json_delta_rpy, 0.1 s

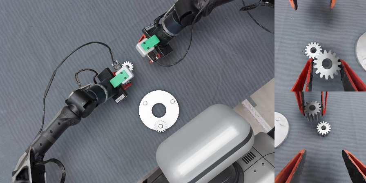R 409 -89 83, 1 65 -76, 100 -2 0, 58. L 385 22 62, -1 -63 -77, -100 2 0, 42. Camera 265 63 1344, 5 -4 -100, -62 -79 0

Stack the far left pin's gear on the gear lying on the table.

{"right": {"position": {"x": 0.0, "y": -1.0, "z": 1.4}}, "left": {"position": {"x": 1.5, "y": 0.0, "z": -1.5}, "grip": 0.31}}
